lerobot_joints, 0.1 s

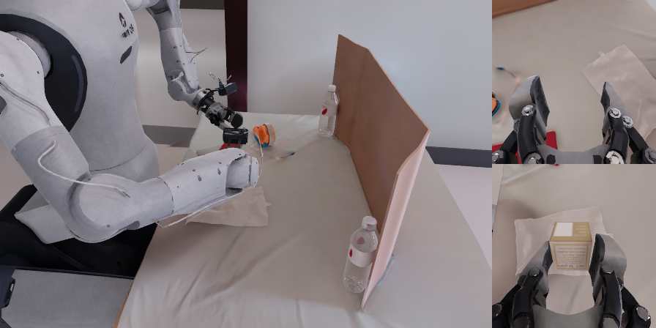R joints -47 -64 18 -78 -47 -43 26, 370 88 185, -8 81 -59, 100 8 -4, 46. L joints 59 -11 15 -105 18 12 42, 318 333 197, 83 -37 -41, -38 -92 7, 67. Camera 507 -775 827, -11 81 -57, 99 14 0
{"right_j1.pos": -47.1, "right_j2.pos": -63.9, "right_j3.pos": 17.7, "right_j4.pos": -78.5, "right_j5.pos": -46.7, "right_j6.pos": -42.6, "right_j7.pos": 26.4, "right_grip.pos": 36, "left_j1.pos": 58.6, "left_j2.pos": -11.2, "left_j3.pos": 14.6, "left_j4.pos": -104.9, "left_j5.pos": 18.4, "left_j6.pos": 12.1, "left_j7.pos": 41.6, "left_grip.pos": 53}

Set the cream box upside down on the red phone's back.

{"right_j1.pos": -49.0, "right_j2.pos": -65.2, "right_j3.pos": 19.4, "right_j4.pos": -75.5, "right_j5.pos": -50.5, "right_j6.pos": -45.3, "right_j7.pos": 15.2, "right_grip.pos": 32, "left_j1.pos": 55.3, "left_j2.pos": -12.5, "left_j3.pos": 14.1, "left_j4.pos": -96.3, "left_j5.pos": 30.7, "left_j6.pos": -1.0, "left_j7.pos": 45.6, "left_grip.pos": 52}
